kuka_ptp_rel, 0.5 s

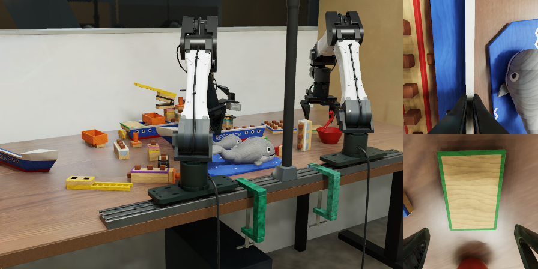R joints -31 126 96 -61 0 -4, 361 -460 50, 0 0 -100, -44 -90 0, 87. L joints -33 134 109 -60 14 63, 383 -33 53, -4 -26 -97, -99 11 1, 7. Camera -784 651 379, 86 -46 -24, -47 -88 0

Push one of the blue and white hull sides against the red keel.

R: GRIP(87.2)
L: PTP_REL {A1 -0.17, A2 0.34, A3 0.53, A4 -0.12, A5 -0.06, A6 -0.16}
L: GRIP(0.0)
